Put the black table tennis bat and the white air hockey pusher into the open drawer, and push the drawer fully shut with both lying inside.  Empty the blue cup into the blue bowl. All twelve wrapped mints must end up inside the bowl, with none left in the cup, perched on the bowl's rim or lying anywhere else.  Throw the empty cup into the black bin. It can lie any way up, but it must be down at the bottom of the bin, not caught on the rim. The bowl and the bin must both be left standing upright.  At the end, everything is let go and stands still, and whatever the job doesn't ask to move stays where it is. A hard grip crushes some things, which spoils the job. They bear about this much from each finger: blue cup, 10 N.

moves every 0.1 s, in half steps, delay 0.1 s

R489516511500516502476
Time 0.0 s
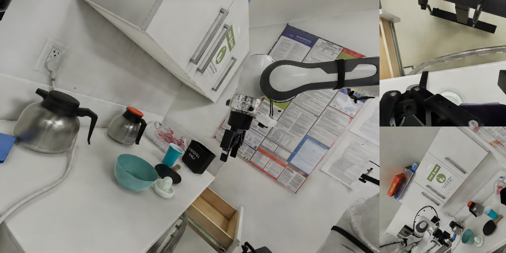C507 R560529398530595503449519416088e636421340

R477534525501530504476
R466550537499544506479
R457560542497552508489
R451564545497556510500
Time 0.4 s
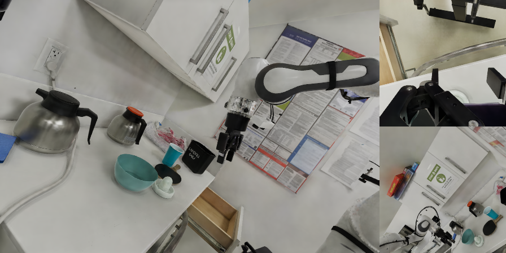C507 R559532400529596500439519423064e633421343

R449562543497558510500
R449560543499558510500
R449558541499558508500
R449558541499558508500
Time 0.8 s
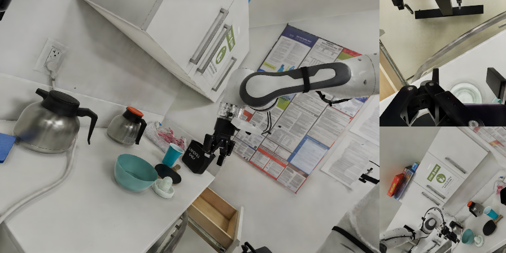C507 R553541407524597492420515442064e625422352

R449558543499558510500
R449558543499558510500
R451558545497558510500
R451558543497556508500
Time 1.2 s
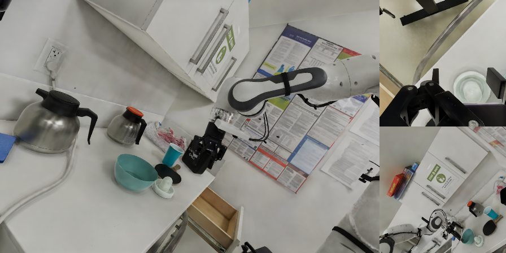C507 R547550413517598487407512465064e619424360

R451558545499556508500
R451560545499558508500
R451560545499558510500
R451558545499558510500
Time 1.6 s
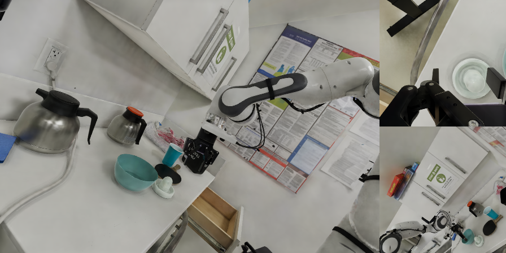C507 R541558419509598482401508491064e613428368

R453558544499558508500
R455554542499554508500
R458548538499548508500
R464540533499542506500
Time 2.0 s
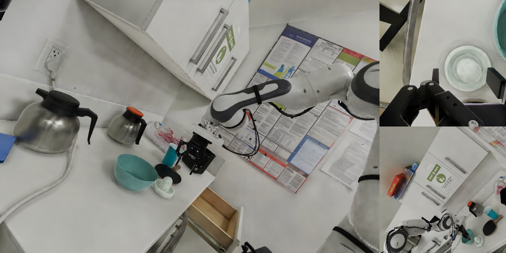C507 R535567425501598481402504517064e608432374

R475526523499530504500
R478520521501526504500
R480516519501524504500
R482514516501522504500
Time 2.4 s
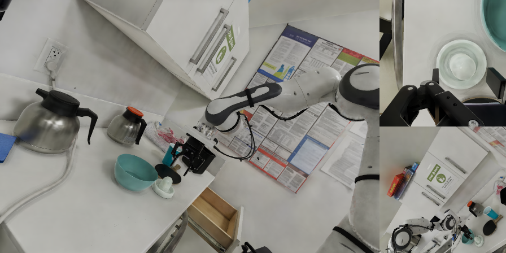C507 R532571428496598481405503530064e605435378

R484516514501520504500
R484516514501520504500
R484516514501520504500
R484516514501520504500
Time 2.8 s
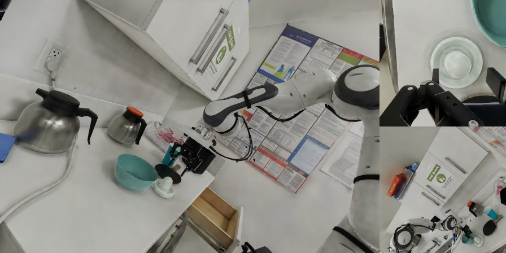C507 R530573430494598481407501537064e604436379

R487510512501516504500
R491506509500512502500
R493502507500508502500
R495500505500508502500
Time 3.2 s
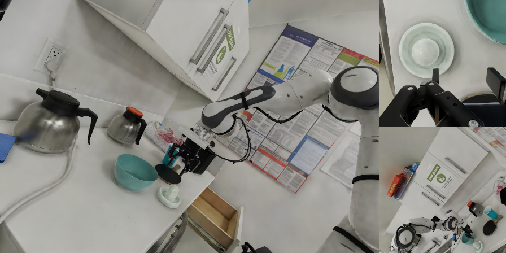C507 R529575431492598481409501542064e603437381

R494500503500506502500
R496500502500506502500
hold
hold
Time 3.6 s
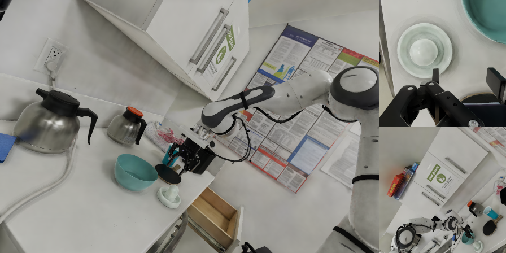C507 R529575431491598481410500544064e603437381

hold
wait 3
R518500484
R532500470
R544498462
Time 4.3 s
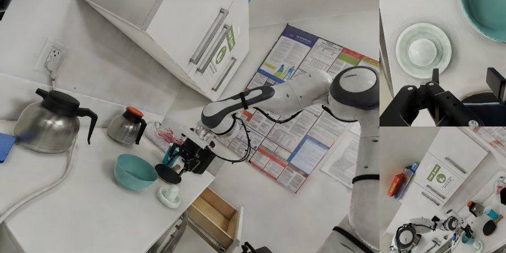C507 R529575431491598481411500545064e603437381

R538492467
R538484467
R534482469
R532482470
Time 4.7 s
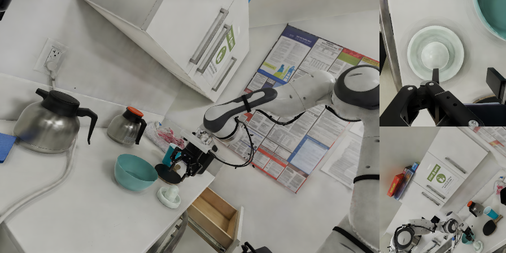C507 R533577428491598481411501546064e605436379

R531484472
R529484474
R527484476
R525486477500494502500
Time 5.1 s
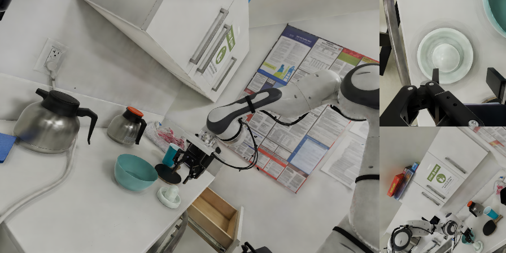C507 R536577425491598481412501547064e606434377

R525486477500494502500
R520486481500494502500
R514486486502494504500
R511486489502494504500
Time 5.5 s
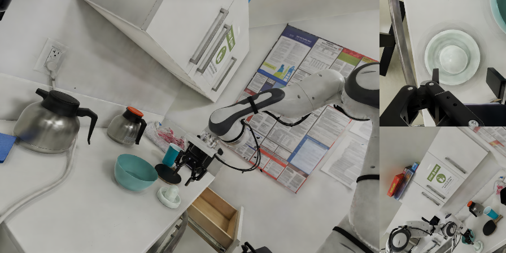C507 R539576423492598481412502548064e608433376

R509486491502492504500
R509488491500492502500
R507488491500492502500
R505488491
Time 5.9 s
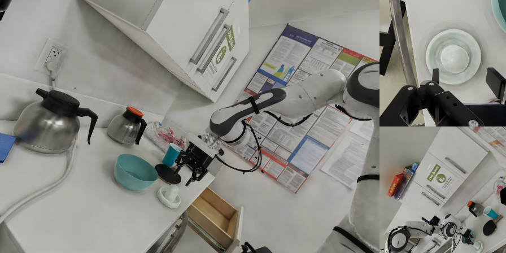C507 R539576423491598482412501547064e608432375

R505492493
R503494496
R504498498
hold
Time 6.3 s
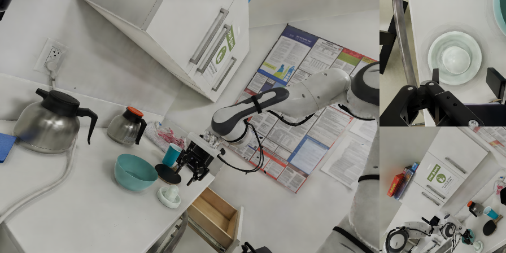C507 R540574422491598482410500545064e609431374

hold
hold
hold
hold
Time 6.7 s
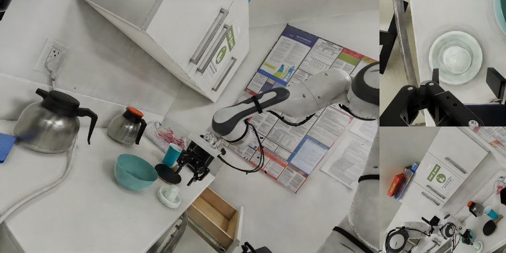C507 R540574422491598482410500545064e609431374

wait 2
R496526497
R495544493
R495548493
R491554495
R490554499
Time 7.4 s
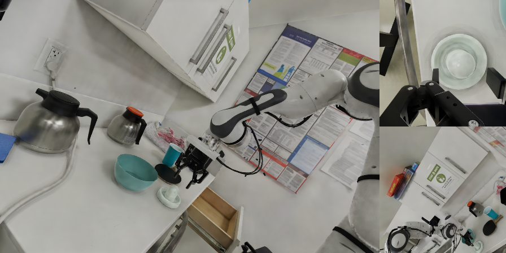C507 R540578420492598480410501544064e608432375

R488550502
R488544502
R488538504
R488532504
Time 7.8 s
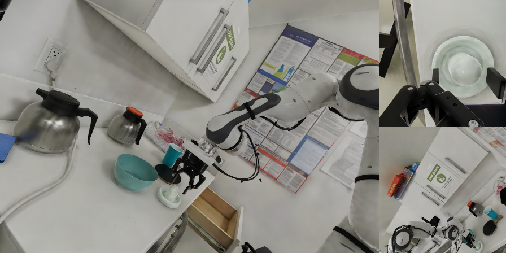C507 R540584419492598480410502545064e605435378

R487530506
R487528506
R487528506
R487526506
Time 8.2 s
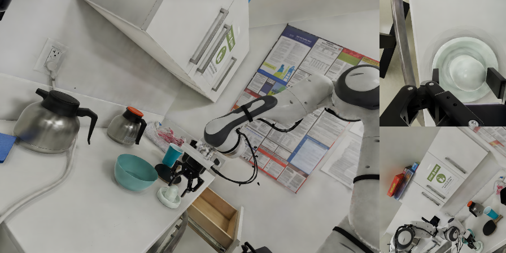C507 R540587418492598480410502545064e604436379

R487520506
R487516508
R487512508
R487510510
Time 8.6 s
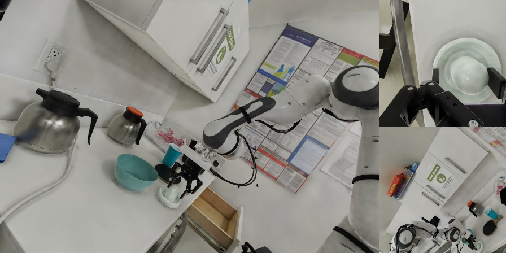C507 R540588418492598480410502545064e603437380

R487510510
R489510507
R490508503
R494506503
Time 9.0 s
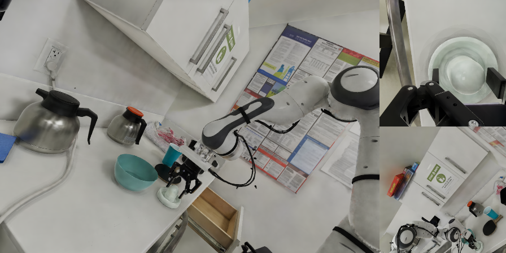C507 R539589419491598481411500545064e603438381

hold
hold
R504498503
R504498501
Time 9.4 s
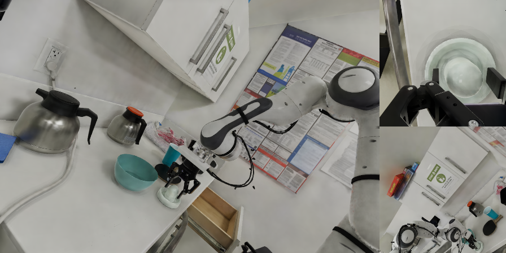C507 R538590419491598482410500545064e602438381

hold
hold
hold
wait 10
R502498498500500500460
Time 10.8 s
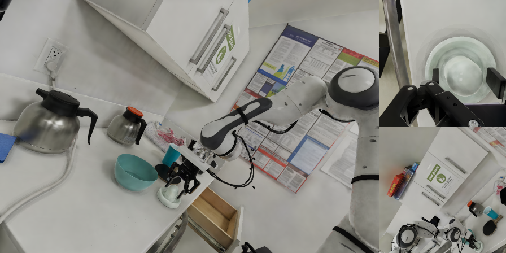C507 R538590419491598482411500545064e602438381

R502498498500500500460
R502498498500500500460
R502498498500500500460
R502498498500500500460
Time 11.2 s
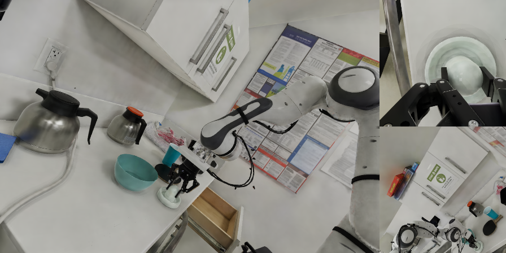C507 R538590419491598482411500545044e602438381

R500498500500500500460
R500498500500500500460
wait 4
R517462522500504500490
R534424544500508500490
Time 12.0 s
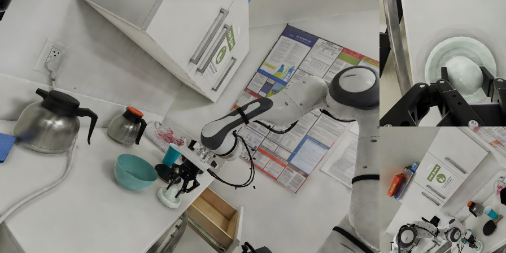C507 R539590419491598482411500545044e603437381

R551426564498518500490
R562442575498524500490
R566468576498528500490
R554490556496522499490
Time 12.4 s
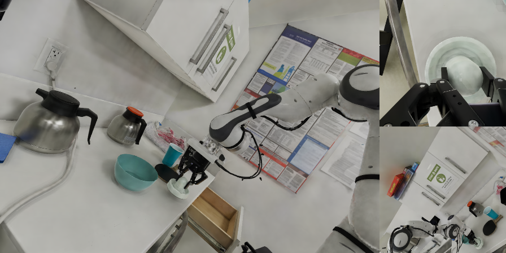C507 R544580429489598484415498552044e608434378

R551502554496522499490
R548504556496524499490
R551504568496528499490
R540504561496524499490
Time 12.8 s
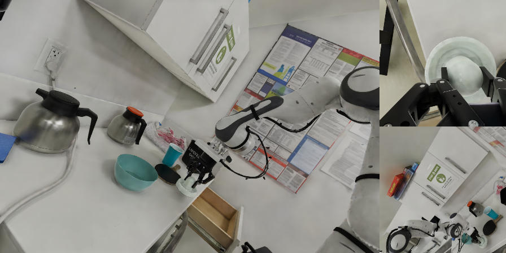C507 R553579438487598486421499562044e611433380

R541504567496526499490
R539506572496528499490
R544508579496532499490
R537512568494528499490
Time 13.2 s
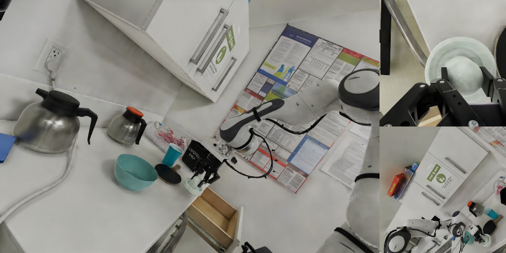C507 R561578447485598488429498570044e613433381

R537514570494528499490
R540516574494530499490
R545516583494532499490
R537516570494528499490
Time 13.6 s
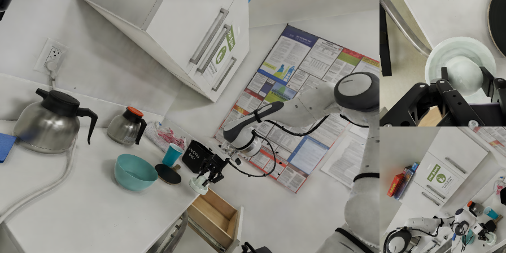C507 R568578457483598490438498579044e615434384

R538516574494528499490
R540516576494530499490
R545516583494532499490
R537518572494528499490
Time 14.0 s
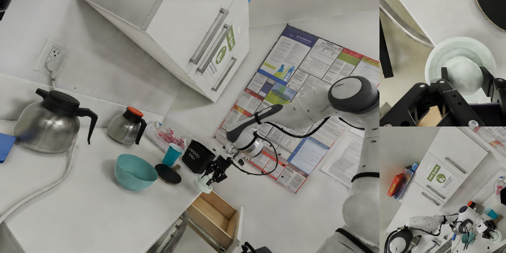C507 R575577467482598492449497586043e616436388

R540518576494528499490
R542520577494530499490
R547520585494532499490
R539520572494528499490
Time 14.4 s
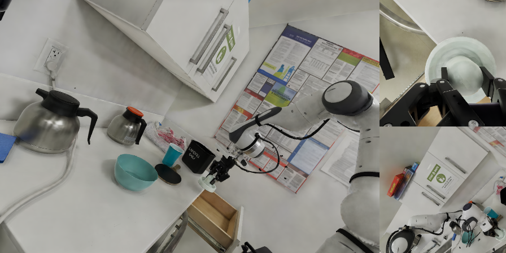C507 R582577477480598494460497592043e617439392

R542520575494528499490
R544520579494530499490
R549520586494532499490
R542520573494528499490
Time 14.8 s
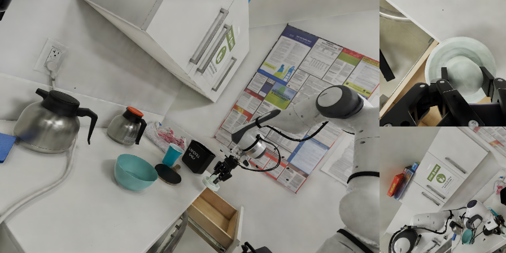C507 R589577486480598497472497596043e618441396

R544522575494528499490
R544522577494530499490
R549522584494532499490
R542522573494528499490
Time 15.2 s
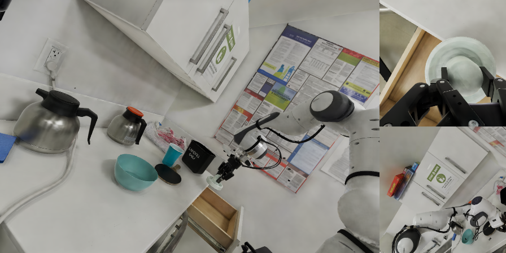C507 R596577496480598499484497599043e619445400

R546524575494528499490
R548526578494530501490
R553526586494534501490
R546526573494528501490
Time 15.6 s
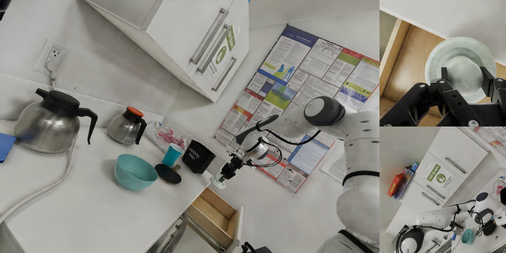C507 R603577506479598502497497600043e620449404

R546526575494528499490
R548526578494530499490
R553526586494532499490
R546526573494528501490
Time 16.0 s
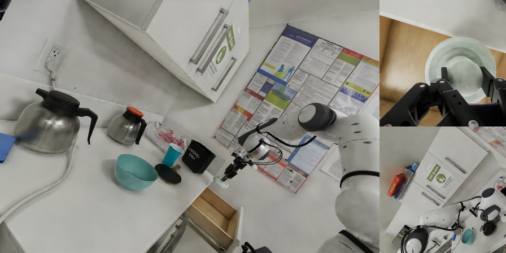C507 R611576516480598505510497599043e622454409

R548536575494528501490
R550546576494530501490
R553552584494532501490
R543550569494526499490
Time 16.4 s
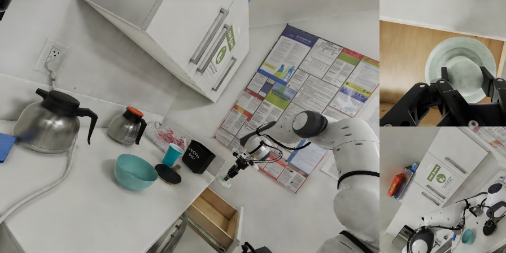C507 R618577526480598507522497597043e624461414

R536572558494522499490
R528592549494518501490
R528608545494518501490
R523596535494516501490
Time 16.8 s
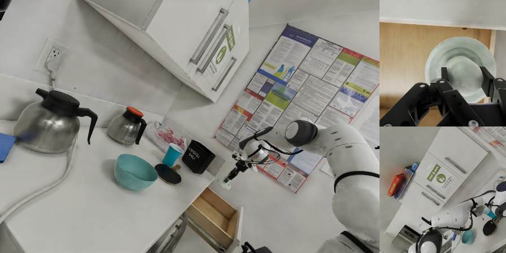C507 R623583534481598509531498595043e626470419

R517602526496512501490
R508608519496510501490
R504616514496508501490
R504604514498508502490
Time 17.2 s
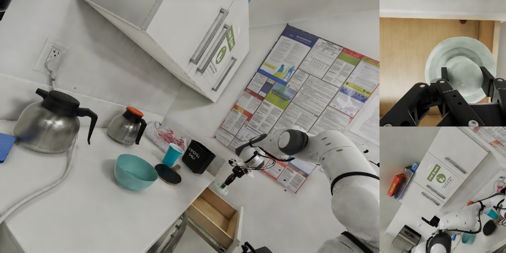C507 R625595536482598507534499594043e627480423

R504608514500506502490
R506612515500508502490
R506616513500506502490
R506604513500506502490
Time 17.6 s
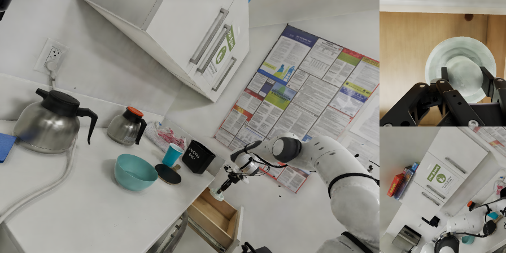C507 R625607536482598506534500594043e627489425

R506598513502508502490
R506588513502508502490
R506580513502508502490
R505574511502508502490
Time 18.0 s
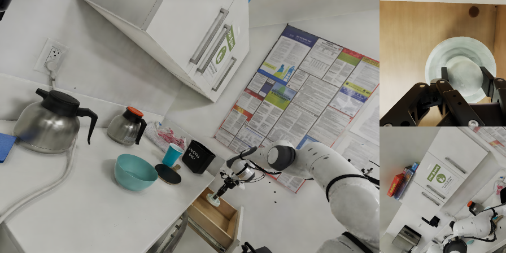C507 R625617536482598506534500594043e628499426

R507566509502508502490
R507560507500508502490
R507554507500508502490
R507550505500508502490
